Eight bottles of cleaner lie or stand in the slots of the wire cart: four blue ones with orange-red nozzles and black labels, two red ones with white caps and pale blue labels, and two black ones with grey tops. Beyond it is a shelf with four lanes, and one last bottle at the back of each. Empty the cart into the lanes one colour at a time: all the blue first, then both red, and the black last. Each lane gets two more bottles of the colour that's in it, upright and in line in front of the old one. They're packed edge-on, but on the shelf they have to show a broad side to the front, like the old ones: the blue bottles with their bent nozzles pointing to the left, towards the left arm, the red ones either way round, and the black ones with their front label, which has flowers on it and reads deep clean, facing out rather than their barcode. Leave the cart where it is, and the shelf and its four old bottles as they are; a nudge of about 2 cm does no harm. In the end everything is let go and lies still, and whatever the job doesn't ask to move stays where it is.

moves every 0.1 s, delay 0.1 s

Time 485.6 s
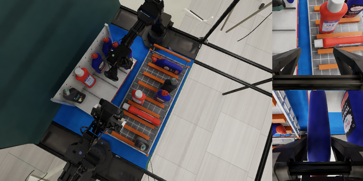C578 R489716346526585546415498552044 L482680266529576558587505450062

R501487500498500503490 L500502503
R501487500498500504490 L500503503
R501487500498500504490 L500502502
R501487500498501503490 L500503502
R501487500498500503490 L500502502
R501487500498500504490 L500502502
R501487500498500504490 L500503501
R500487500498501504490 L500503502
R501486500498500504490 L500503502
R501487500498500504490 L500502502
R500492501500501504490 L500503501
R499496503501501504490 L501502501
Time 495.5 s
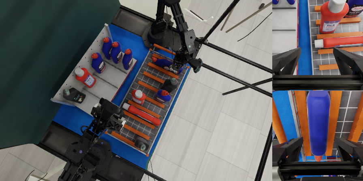C578 R563727341483598508451499413062 L482681266529576558587505451062

R502496498
R501504499
R501512499500501500500
R500520500
R499522501
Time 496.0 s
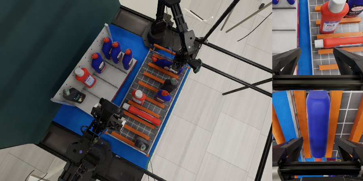C578 R564730341483598508451499413062 L482681266529576558587505451062

R499519500
R499516500
R499512500
R499510500
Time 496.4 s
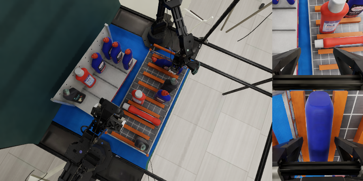C578 R564736341483598508452499412062 L482681266529576558587505451062

R498509500
R498507500
R498504499
R499501499
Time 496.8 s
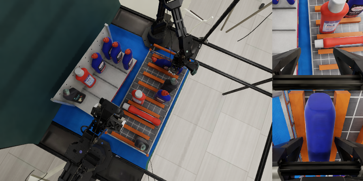C578 R564739342483598508452499412062 L482681266529576558587505451062

R499497500
R499493500
R499493499
R500494498
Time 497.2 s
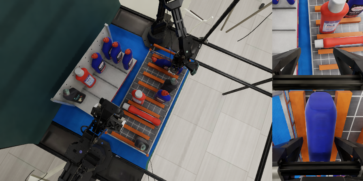C578 R563739342483598509452500412062 L482681266529576558587505451062

R500495497
R500494496498502500500
R500494496498502500500
R500495496
R501494495497501499500
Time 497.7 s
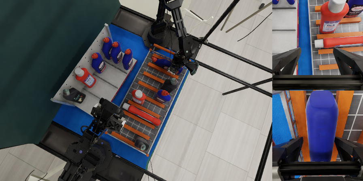C578 R563739343482598510451500413062 L482681266529576558587505451062

R501494495497501499500
R501495496497501499500
R501495496
R501495496
R500495497
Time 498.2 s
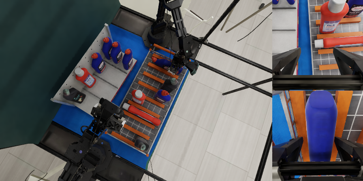C578 R563739342483598510452500413062 L482681266529576558587505451062

R500495496
R500495497
R501495497
R500495496498502500460
R500495496498502500460
R500495497498501500460
R501496496498501499460
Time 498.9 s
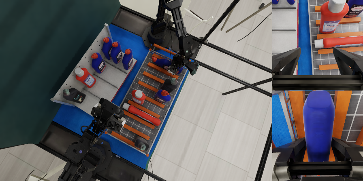C578 R563739342482598509451500413044 L482681266529576558587505451062

R501495496498501499460
R501496497498501499460
R501483497 L501497503495494496500
R501471497 L500493507491489493500
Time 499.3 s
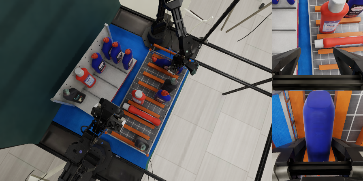C578 R563739342482598510451500413044 L482681266529576558587504451062

R500459495497501499490 L501490510488486490500
R499453492495500499490 L501487511487485490500
R494455490495498500490 L501486511487485489500
R488458488496498501490 L502487511487485489500
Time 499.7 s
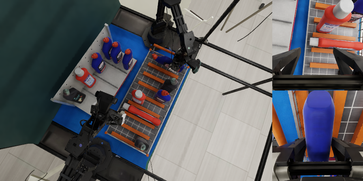C578 R563731343482598511451501413044 L481680269527581552593491465062

R482461486496497501490 L501486511487484489500
R478462485496497502490 L502486510487485489500
R476463484496496503490 L502485510487485490500
R475464484496496503490 L501485510487485490500
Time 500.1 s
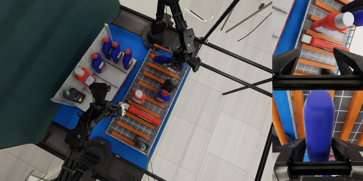C578 R557719340479597510457500410044 L481676273529586541596472491062

R474465484496496503490 L502486510487485489500
R473465484496496504490 L501485511487485489500
R473466484496495505490 L501485511487486489500
R473467483496495505490 L501485510487486489500
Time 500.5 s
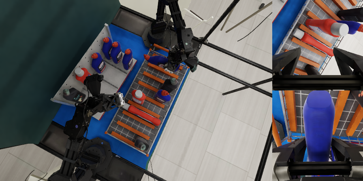C578 R548710335474596508463498407044 L481673277532589532591461515062

R473469483497495505490 L501485510487485490500
R472470482498495505490 L501485510487485490500
R472470481497496505490 L501484510487486489500
R471471481497496506490 L500484510487486489500
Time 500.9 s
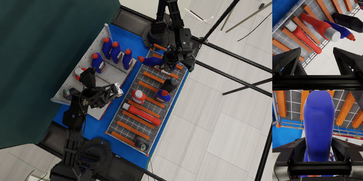C578 R539703330468595506471497404044 L481670281538590523580456540062

R472472481497496506490 L500483509487486489500
R471472480497495506490 L500483509487486490500
R471471479497495506490 L500483509487487490500
R471471479497496506490 L500483510487487489500
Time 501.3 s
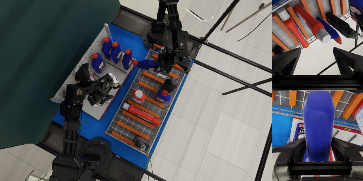C578 R532697325464593505478496402044 L481667284544588515567456560062

R471471479497496506490 L500483510487487489500
R471471479497496507490 L500482509487486489500
R471471479496496507490 L499482509487486489500
R471471479496496507490 L499482509487487489500
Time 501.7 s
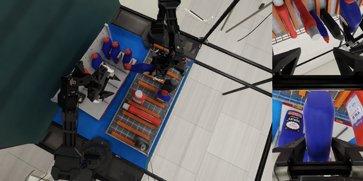C578 R522690317457590503487497401044 L480663289554584508546463581062

R471471481496496507490 L499482509487487490500
R470470481496496507490 L499482509487487490500
R471469482496496508490 L499483508487487490500
R471469482496496508490 L500482509487487489500
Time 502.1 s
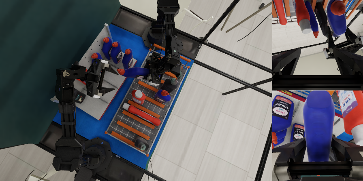C578 R513685309452588500495497400044 L480659294562578504526475593062

R472468484496496508490 L499485509487487489500
R474468486496496508490 L500486507488489490500
R481474492496498506490 L500489503492493493500
R484473496495499507490 L504496503492494494500
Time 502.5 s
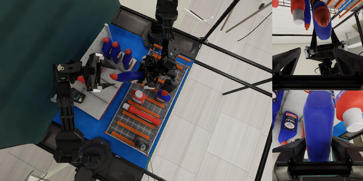C578 R506680304447585497502498400044 L479657298570572502509489599062

R486472498495499507490 L506499502492493494500
R488473499495499507490 L506500502493494495500
R491479501495500505490 L507502499496497497500
R493483502495501504490 L508502497
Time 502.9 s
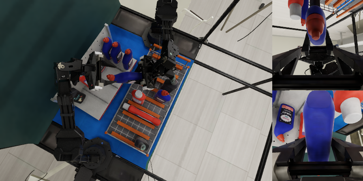C578 R503676302443582495505498400044 L480658300574567501499499600062

R495486502495501503490 L509502496
R495488503496501503490 L510500494
R494488504496502503490 L511498493
R495488505496502503490 L512496491
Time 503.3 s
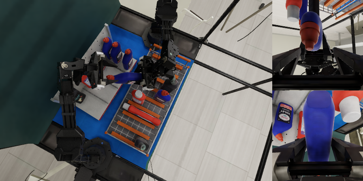C578 R502676301442581494506497400044 L481661302574567501497502600062

R496488504496501503490 L510495491
R495487505496502502490 L508493490
R495485505495502502490 L506490490
R495485506495502502490 L505488489
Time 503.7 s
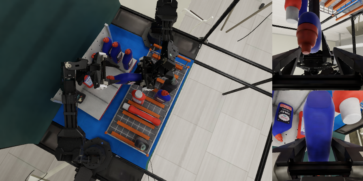C578 R502677301442581494506498400044 L483663302574567500497503600062

R496485505495502502490 L505488489
R496484505495502502490 L505488489
R495483506496502502490 L505488490
R496484506496502502490 L504488489
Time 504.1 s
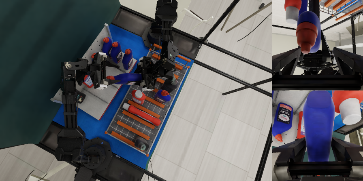C578 R502677301442581494506498400044 L483663302574567501497502600062

R496484505496502503490 L504490491
R496484504495502503490 L503492493
R496483505495502502490 L503493493
R495483505495502502490 L503493493
R496484504495502502490 L503492493
R495483505495502502490 L503493493
R496484504495502502490 L503493493
R496484504495502502490 L503493493
R495484505495502502490 L503493493
R495484505495502502490 L503492493
R495483504495502502490 L503492493
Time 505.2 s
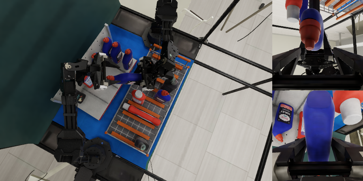C578 R502677301442581495506498400044 L484662301574567501497501600062

R496483504495501502490 L502494495
R496483505495501502490 L503496496
R495484505495502502490 L503496496
R496483505495502503490 L503496496
R496484505495502503490 L503495496
R495483505495502503490 L502496496
R495483505495502502490 L502496497
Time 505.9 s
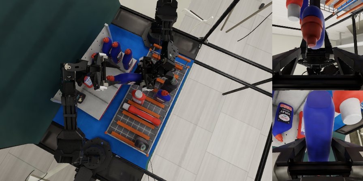C578 R502677301442581495506498400044 L484661301575567501498501600062

R496484505495502502490 L501496497
R495483505495502502490 L501496497
R496483505495502502490 L501497497
R496483505495502502490 L502497497
R495483505495502502490 L501497497
R495483505495502502490 L501497497
R496483506495502502490 L501497498
R496483505495502502490 L502497497
R496483505496502503490 L501497497
R495483505495502502490 L501497497
R496484505495502502490 L501497498
R495483505495502502490 L501497498
R496484505495502502490 L506501497498498499500
R496483504495501502490 L511505497495496498500
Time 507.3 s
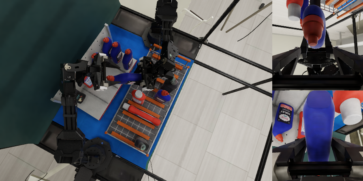C578 R502677301442581495506498400044 L484661300575566501498501600062

R496483504495501502490 L517510498496497498500
R496483504495502502490 L517511498
R495483505495502502490 L516510498
R496484505495501503490 L510505498
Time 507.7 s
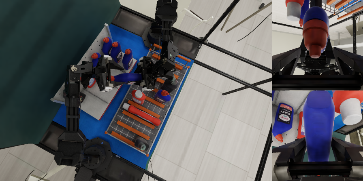C578 R502677301442581495506498400044 L488665300576565500495505600062

R495483504495502503490 L508504498
R495483505495502502490 L506504499
R496482506495502502490 L507504499500499500500
R496483505495502502490 L508503498
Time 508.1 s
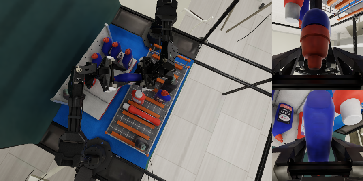C578 R502677301442581495506498400044 L492668300576565501494506600062

R496483505495502502490 L508503499
R496483505495502502490 L507503498
R496482505495501502490 L506502498
R496483505495502502490 L504501498
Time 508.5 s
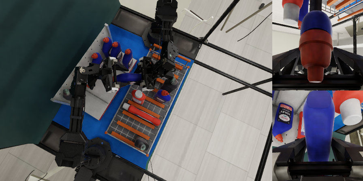C578 R502677301442581495506498400044 L494669300576565501493506600062

R496483505495502502490 L502499498
R496483505495501502490 L501498498
R496483505495501502490 L501497498
R496483505495501502490 L501498498
R496483505496501502490 L501497498
R496484505496502502490 L501497498
R496483505495502502490 L501498498
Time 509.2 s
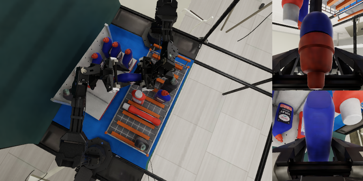C578 R502677301442581495506498400044 L495670300576565501493506600062

R497483504495501502490 L501497498
R497483504495501502490 L501496497
R497483504495501502490 L500497498
R497483504495501502490 L501498498
R497483504495501502490 L500498498
R497484504495501502490 L501497498
R497484504495501502490 L501497498500500500460
R497483504495501502490 L500497499500500500460
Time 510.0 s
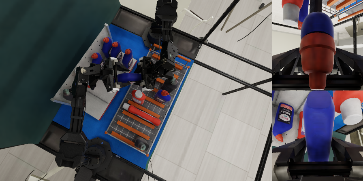C578 R502677301442581495506498400044 L495670300576565501493506600062

R497483505495501502490 L500497499501500500460
R497483505495501502490 L501497498501500500460
R497484505496501502490 L501496498501500500460
R497484505496501502490 L500497499500500500460
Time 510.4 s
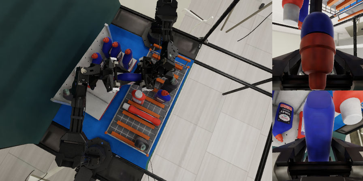C578 R502677301441581495506498400044 L495670300576565501493506600043

R497484504495501502490 L501496498
R497484504495501502490 L501497498
R497483505495501502490 L501497498
R497484505496501502490 L500496499
R497483505495501502490 L500497499
R497484504495501502490 L501497499
R497484505496501502490 L501497499
R497484505496501502490 L500497499
R497483505495501502490 L500497499
R497484504495501502490 L500498499
R497484505496501502490 L501497499
R497484505496501502490 L500497499
R497484504495501502490 L500497499
R497484504495501502490 L501497499
R497484505496501502490 L500497499
R497484505496501502490 L501497499
R497483505495501502490 L500497499
R497484505496501502490 L500497499
R497484505496501502490 L501497499
R497484505496501502520 L501497499
R497484505496501502520 L501497499
R497483505495501502517 L500497499
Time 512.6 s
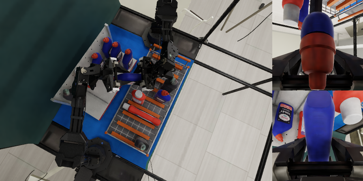C578 R502676301441580494505497400053 L494671300575566501493507600043

R499492502 L502495499
R500497500 L502495499
L502496499
L502495499
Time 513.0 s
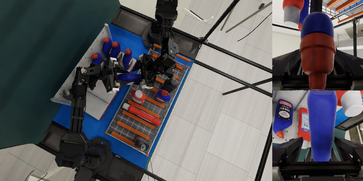C578 R501673302440579493505495400062 L494671300575566501493507600043

R507487501 L502497499502501499490
R515476502 L501497499503502499490
R521472502500501499500 L499505500507505501490
R526476500501500498500 L497512500509508504490
R525487499500500495500 L494514502512511506490
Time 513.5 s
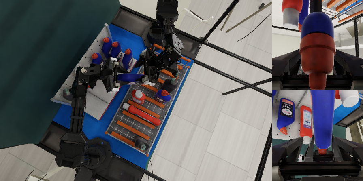C578 R504665304440579492503492400062 L494672300574567501496503600043

R522496498500501493500 L493512503514513506490
R518504497499502491500 L492511505514515507490
R516510496498503490500 L490511507513516507490
R515513495498504489500 L489510510513516507490
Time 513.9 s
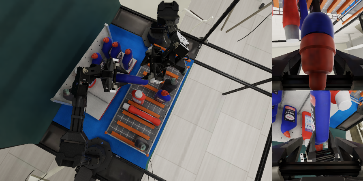C578 R511661304446584492499490401062 L491676301568573500515485598043

R514515495499504489500 L488507511514516507490
R512516495499504489500 L487506513515516507490
R510517494498504489500 L485506514515516507490
R509518494499504488500 L484508515514516508490
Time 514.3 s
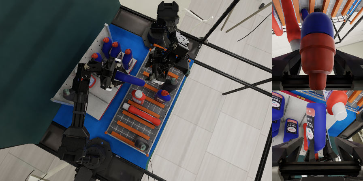C578 R516664304456589490493486401062 L489680304561579499538472588043

R510518495499504488500 L484509514514515508490
R510519495499504488500 L484509513514516508490
R510519495499505488500 L484510512513516508490
R510517496499505488500 L484510512513516509490
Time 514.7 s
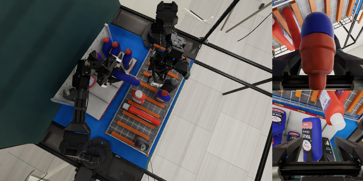C578 R519669302466594490487484402062 L485683307555584500555464575043

R511514497499504488500 L484511512513516509490
R511514497499504488500 L483511511513517509490
R511513497498505488500 L483511511512517509490
R511512497498505488500 L483510511512517509490
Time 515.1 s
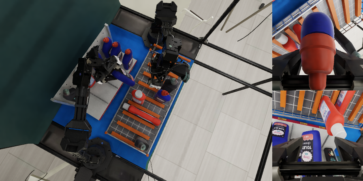C578 R522673300478597489479485403062 L481687310546589502574460555043

R511512497498504488500 L483510512512516509490
R511512497499504488500 L482510513513517510490
R511512497499505488500 L482509514513517510490
R512511497498505487500 L483508514513517510490
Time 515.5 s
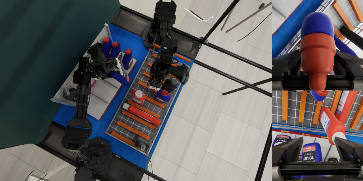C578 R525678299492599487470485406062 L476692314536593505589464528043

R512511496498505487500 L483508514512516510490
R512510496498505487500 L484508514512517510490
R512511496499505487500 L484508515512517510490
R511511496499505488500 L484508516513517510490
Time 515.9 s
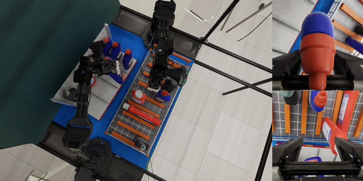C578 R529681297504599485462488408062 L471695317527596511596472502043

R512511496499505488500 L483508516512517510490
R513510495498505487500 L483510515511517511490
R513511495498505487500 L483512515510517511490
R513512495499505487500 L483513515510517511490
